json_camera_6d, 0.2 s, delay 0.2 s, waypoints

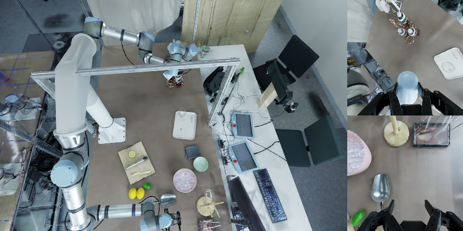R -46 782 1412, 2 47 88, 10 88 -47, 87. L -17 -370 1585, -50 32 80, 66 74 12, 59. Camera 1770, 0 -46 -89
{"right": {"position": [-0.046, 0.782, 1.412], "rotation": [0.995, -0.099, 0.030, 0.102, 0.879, -0.466], "gripper": 0.087}, "left": {"position": [-0.017, -0.370, 1.585], "rotation": [0.558, -0.588, 0.585, 0.660, 0.742, 0.116], "gripper": 0.059}}

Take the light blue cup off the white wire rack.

{"right": {"position": [-0.046, 0.782, 1.412], "rotation": [0.995, -0.099, 0.030, 0.102, 0.879, -0.466], "gripper": 0.087}, "left": {"position": [-0.033, -0.269, 1.553], "rotation": [0.450, -0.543, 0.709, 0.666, 0.733, 0.138], "gripper": 0.040}}
